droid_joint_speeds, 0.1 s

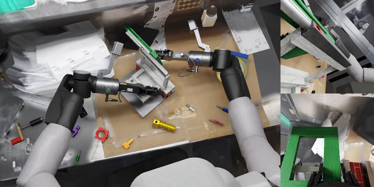R joints 20 20 1 -64 65 65 32, 537 -142 114, 47 86 -18, 10 -25 -96, 38. L joints -52 21 69 -62 -69 49 -62, 383 -98 153, -36 -90 -23, -52 -1 85, 70. Camera 108 61 1099, 29 -10 -95, -34 -94 0

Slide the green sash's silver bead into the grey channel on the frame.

[-0.36, 0.35, -0.19, -0.38, 0.62, -0.15, -0.21, 1.00, 0.00, 0.00, 0.00, 0.00, 0.00, 0.00, 0.00, 0.00]
